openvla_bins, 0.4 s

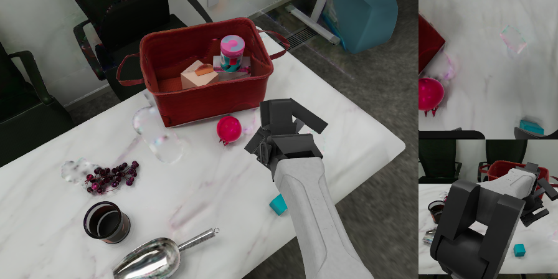R 150 53 690, 28 -2 96, 77 61 -21, 74. Camera 771, 0 -47 -88

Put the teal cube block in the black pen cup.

135 156 127 113 130 143 254
